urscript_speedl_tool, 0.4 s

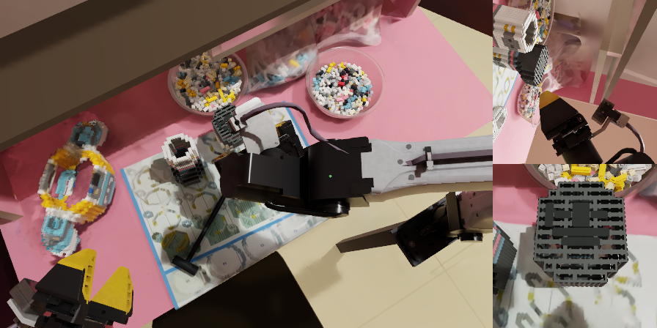R 4 582 204, -36 71 60, 86 1 51, 85. L -195 509 0, 27 19 94, -12 -97 23, 93. Camera 728, 0 96 28, 100 0 0

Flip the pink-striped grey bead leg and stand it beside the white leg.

speedl(in_tool([0.016, 0.001, 0.079, -0.02, 0.00, 0.04]), a=5) # right
rq_move(32) # right
speedl(in_tool([0.000, 0.000, 0.000, 0.00, 0.00, 0.00]), a=5) # left
rq_move(1) # left
